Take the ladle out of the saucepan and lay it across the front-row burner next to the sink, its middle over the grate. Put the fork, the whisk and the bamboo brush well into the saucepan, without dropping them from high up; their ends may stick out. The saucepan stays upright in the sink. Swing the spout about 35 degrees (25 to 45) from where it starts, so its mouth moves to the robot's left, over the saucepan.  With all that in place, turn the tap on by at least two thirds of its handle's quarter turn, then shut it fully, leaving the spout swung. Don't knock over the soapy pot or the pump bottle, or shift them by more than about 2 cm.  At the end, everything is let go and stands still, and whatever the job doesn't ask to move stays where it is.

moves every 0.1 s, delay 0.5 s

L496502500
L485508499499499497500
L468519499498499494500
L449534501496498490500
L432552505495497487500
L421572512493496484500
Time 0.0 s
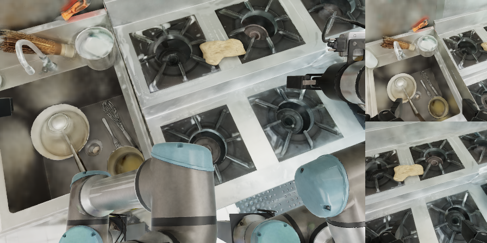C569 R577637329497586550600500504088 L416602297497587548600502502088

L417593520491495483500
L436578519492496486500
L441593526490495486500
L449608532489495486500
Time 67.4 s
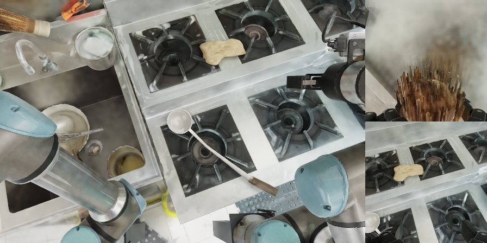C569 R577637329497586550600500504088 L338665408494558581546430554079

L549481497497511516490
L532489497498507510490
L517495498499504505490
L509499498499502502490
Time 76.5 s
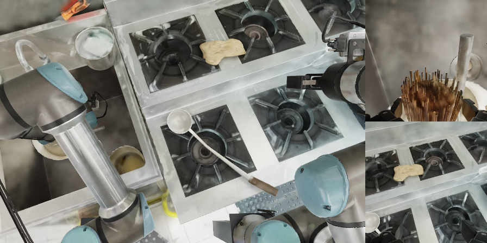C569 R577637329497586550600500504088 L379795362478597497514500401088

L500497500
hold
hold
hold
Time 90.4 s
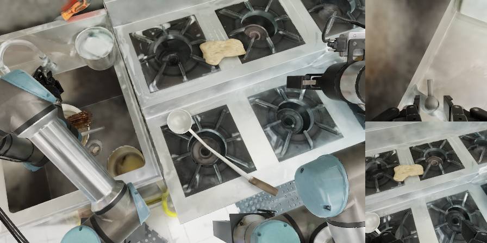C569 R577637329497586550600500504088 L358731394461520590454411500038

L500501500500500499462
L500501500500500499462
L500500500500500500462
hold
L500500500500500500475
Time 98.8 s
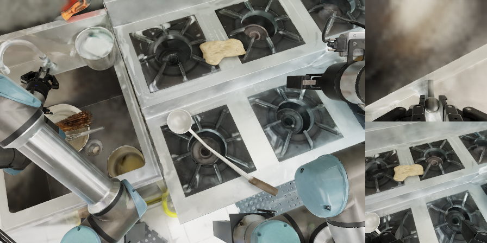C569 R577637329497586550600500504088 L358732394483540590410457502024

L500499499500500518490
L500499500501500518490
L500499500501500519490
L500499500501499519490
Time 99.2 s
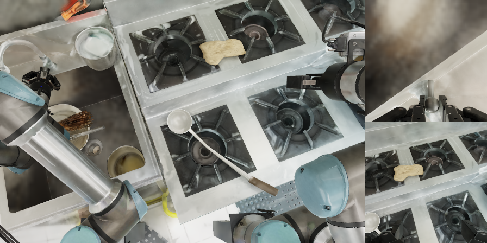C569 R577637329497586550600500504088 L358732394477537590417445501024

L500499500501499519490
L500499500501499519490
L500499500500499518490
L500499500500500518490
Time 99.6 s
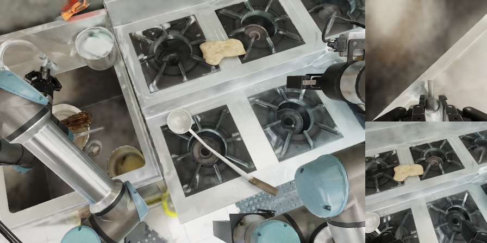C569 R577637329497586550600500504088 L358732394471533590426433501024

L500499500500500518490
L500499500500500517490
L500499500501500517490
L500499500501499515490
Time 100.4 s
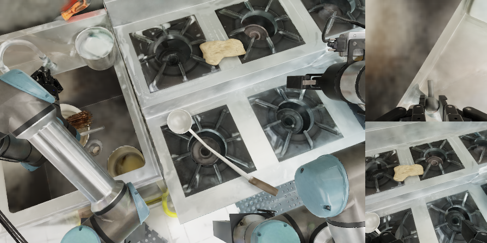C569 R577637329497586550600500504088 L358732394463522590448414500024

L500500499500500504490
hold
hold
hold
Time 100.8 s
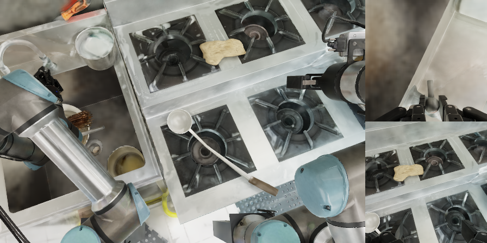C569 R577637329497586550600500504088 L358732394460518590457410499024

hold
hold
L500500500500500501521
L500500500500500501521
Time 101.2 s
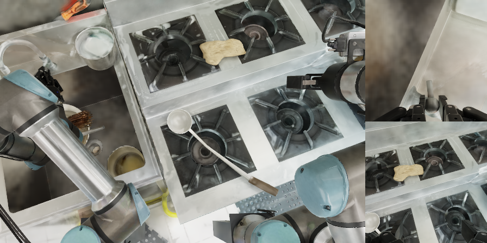C569 R577637329497586550600500504088 L358731394460517590460408499024

L500500500500500501521
L500500500500500500521
L500499500500500500517
hold
hold
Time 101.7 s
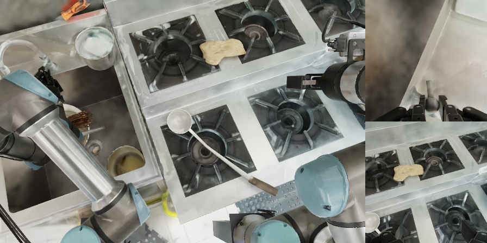C569 R577637329497586550600500504088 L358731394460516590460408499024

hold
hold
hold
hold
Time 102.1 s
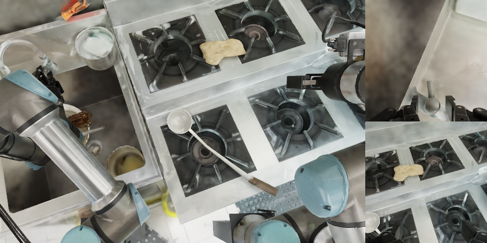C569 R577637329497586550600500504088 L358732394460517590460408499044

hold
L503499494
L505499489
L507498484
L507497482
L507497482
L506497485
L505492487500500501540
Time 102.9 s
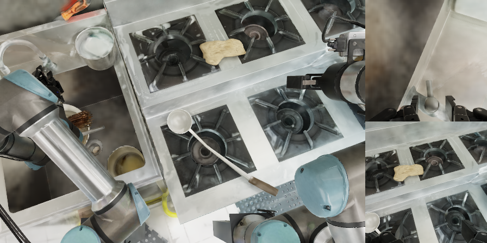C569 R577637329497586550600500504088 L358731394460517590460408499044

L504487489500500501540
L503483490500500501540
L503480491500500500540
L502478492500500500530
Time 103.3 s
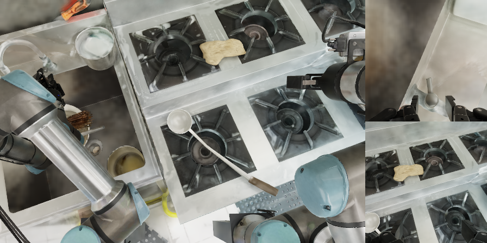C569 R577637329497586550600500504088 L360731390460517590460408499044

L502478492500500500515
L502483494
L501488496
L500493497
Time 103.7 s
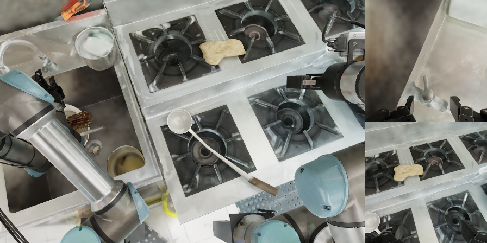C569 R577637329497586550600500504088 L361727387460516590460408499073

L500497498
hold
hold
hold
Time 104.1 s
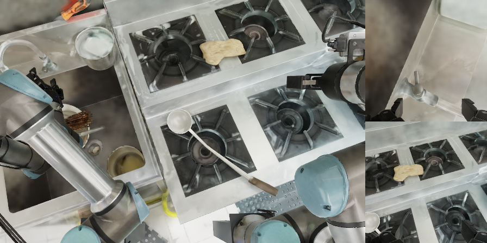C569 R577637329497586550600500504088 L362723385460516590460408499088

hold
hold
hold
hold
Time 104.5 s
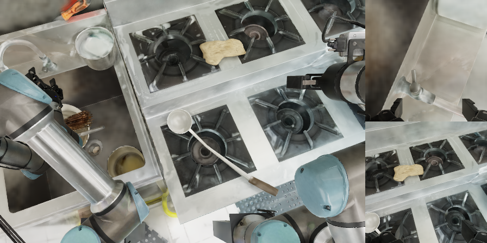C569 R577637329497586550600500504088 L362722385460516590460408499088

hold
hold
hold
hold
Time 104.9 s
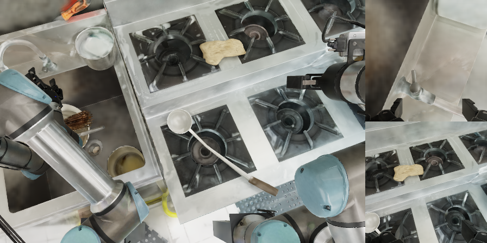C569 R577637329497586550600500504088 L362722385460516590460408499088

hold
hold
hold
hold
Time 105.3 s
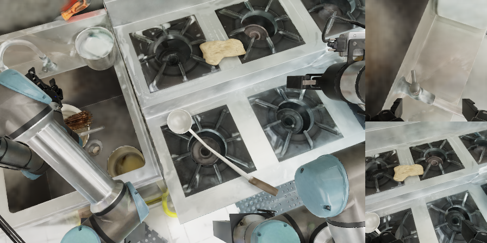C569 R577637329497586550600500504088 L362722385460516590461408499088

done
